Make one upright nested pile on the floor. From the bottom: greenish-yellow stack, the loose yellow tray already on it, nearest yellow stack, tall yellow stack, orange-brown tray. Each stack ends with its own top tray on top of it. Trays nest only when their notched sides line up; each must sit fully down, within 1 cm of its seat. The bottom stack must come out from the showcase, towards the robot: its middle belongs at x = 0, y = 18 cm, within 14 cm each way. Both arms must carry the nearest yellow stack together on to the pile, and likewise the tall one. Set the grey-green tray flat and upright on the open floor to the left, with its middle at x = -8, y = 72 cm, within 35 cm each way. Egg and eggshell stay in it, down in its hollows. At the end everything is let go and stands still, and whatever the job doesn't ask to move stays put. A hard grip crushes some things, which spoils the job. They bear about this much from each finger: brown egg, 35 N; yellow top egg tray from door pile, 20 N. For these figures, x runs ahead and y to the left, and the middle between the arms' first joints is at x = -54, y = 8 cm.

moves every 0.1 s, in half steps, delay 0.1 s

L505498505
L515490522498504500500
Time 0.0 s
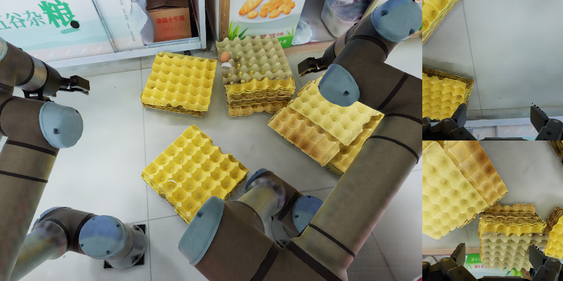C560 R576639389496588548401501489088 L396642374495589546401500490087

L532478548496510500500
L554468578494514501500
L575462601494518501500
L596462625492522501500
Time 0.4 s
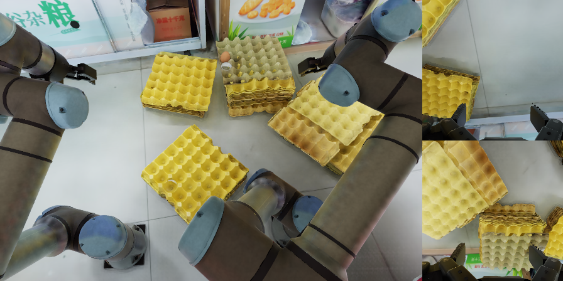C560 R576639389496588548401501489088 L404637386498590544400499497087

L617468643490526503500
L640480656490528503500
L661494663490530503500
L682512667488532501500
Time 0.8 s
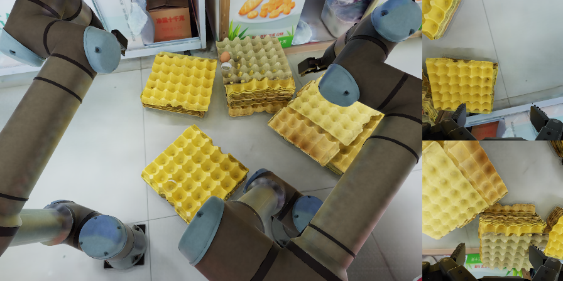C560 R576639389496588548401501489088 L424632410503592539401498512087

L700532667488532503500
L715556659488534503500
L723576643488534503500
L725594627488532503500
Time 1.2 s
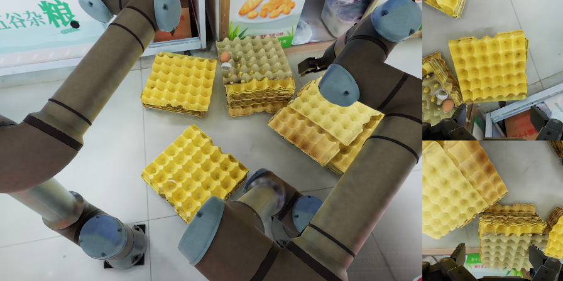C560 R576639389496588548401501489088 L461638439509595531405498533087

L723610607488530503500
L714620586490530503500
L699624564490528503500
L679622544492524503500
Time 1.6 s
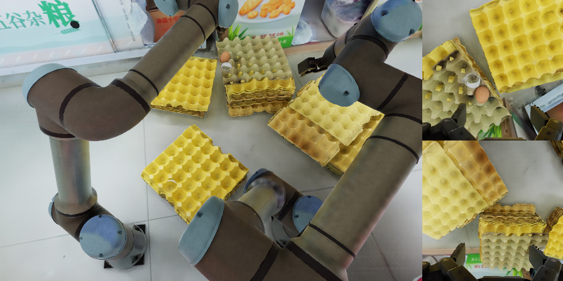C560 R576639389496588548401501489088 L505661460512597522415499552087

L655614529492520503500
L625598517494518503500
L592574509496514502500
L555548503498508502500
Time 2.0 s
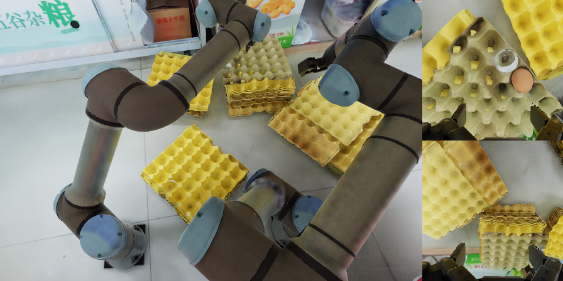C560 R576639389496588548401501489088 L530679464513598517421500562087

L524522501
L506508501
hold
hold
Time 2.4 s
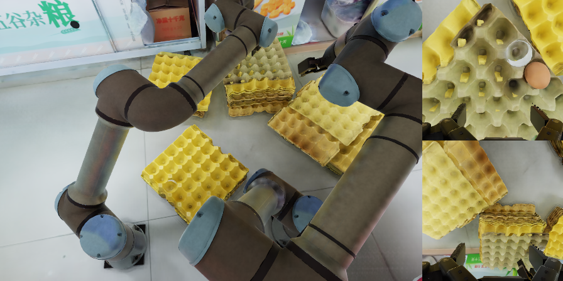C560 R576639389496588548401501489088 L533681464513598516422500563087

hold
L500514500500500500460
L498524500500500500460
L498534498500500500460
L496528499500500500466
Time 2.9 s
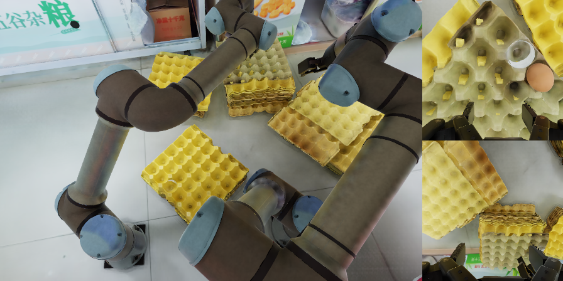C560 R576639389496588548401501489088 L533686464512598516422500563052

L496526499500500500483
L496522500500500500490
L498520500
L500516500
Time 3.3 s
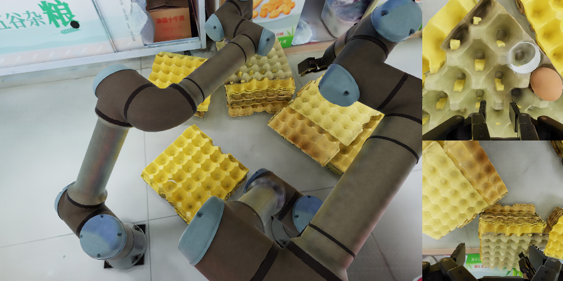C560 R576639389496588548401501489088 L532691464512598516422500563035

L500514500
L500510500
L500512500
L500512500
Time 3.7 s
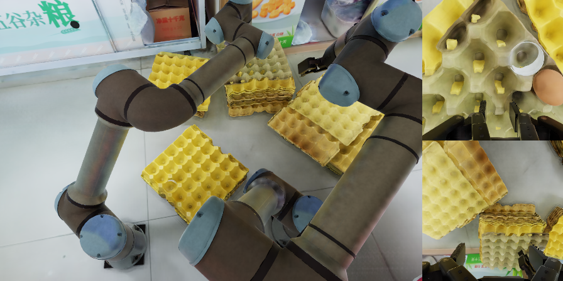C560 R576639389496588548401501489088 L532694464512598516422500563035

L500510500
L500508500500500500465
L500504500500500500465
L500500500500500500466
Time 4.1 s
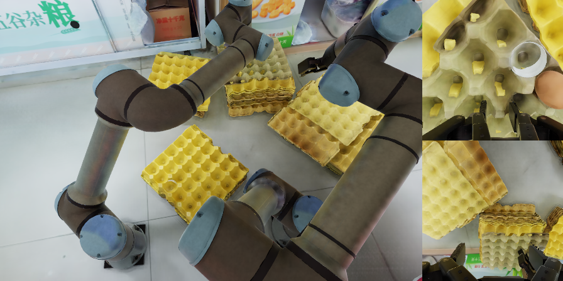C560 R576639389496588548401501489088 L532695464512598516422500563025

L500500498500500500484
L500500498500500500487
L500498500500500500487
L500494500500500500487
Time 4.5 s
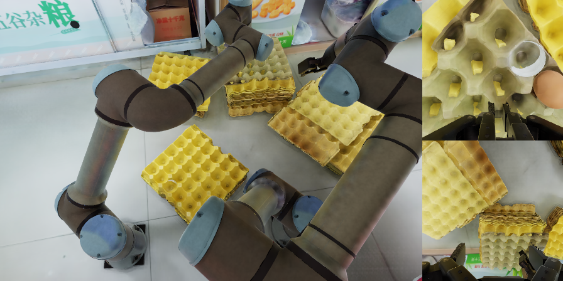C560 R576639389496588548401501489088 L532695464513598516422500563013

L500490500
L500474500
L500458500
L500438500
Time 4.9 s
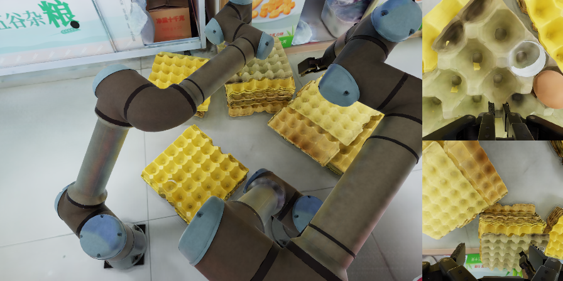C560 R576639389496588548401501489088 L532691464512598516422500563013

L500426500
L500444500
L500474500
hold
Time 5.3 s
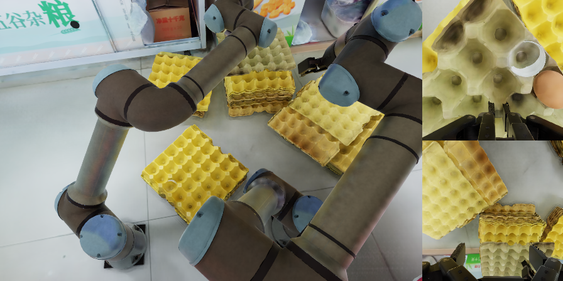C560 R576639389496588548401501489088 L532682464513598516422500563013

hold
hold
L476462487
L453424476
L427400461
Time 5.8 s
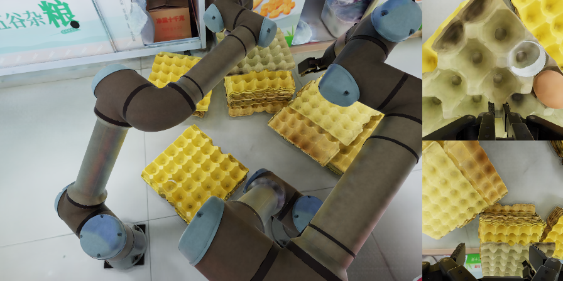C560 R576639389496588548401501489088 L529677462512598516422500563013

L420404460
L414416454
L412418455
L409424451
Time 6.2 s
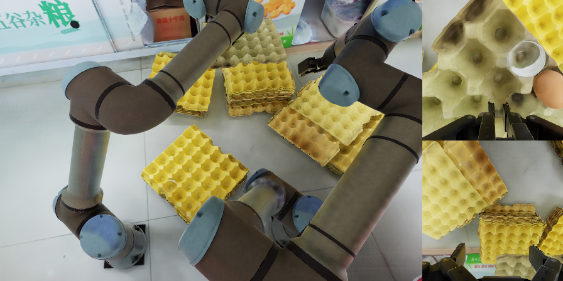C560 R576639389496588548401501489088 L514661454512598516422500563013

L407424451
L407426449
L407426449
L407426449
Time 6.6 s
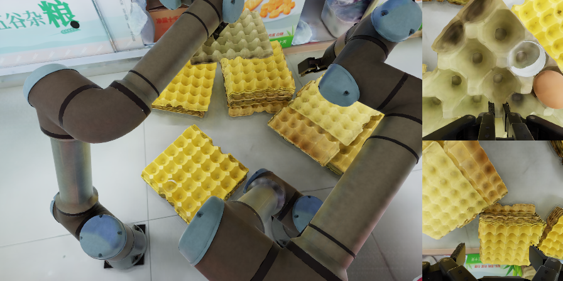C560 R576639389496588548401501489088 L497648445512598516422500563013

L405428449
L405428449
L405430449
L441454467
